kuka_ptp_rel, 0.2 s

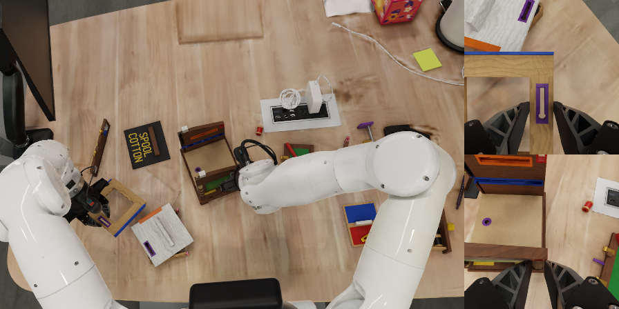R joints -153 68 132 -117 147 0 -41, 420 -42 116, 47 15 -87, 31 -95 0, 12. L joints 150 67 -76 -83 -36 -51 -24, 338 345 69, -28 -22 -93, -74 67 7, 26. Camera 16 -1 1169, 40 -2 -91, -7 -100 -1

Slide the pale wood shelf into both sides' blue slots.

R: GRIP(0.0)
L: PTP_REL {A1 3.21, A2 1.34, A3 -9.17, A4 7.01, A5 -0.45, A6 -5.26, A7 -8.73}
L: GRIP(0.0)
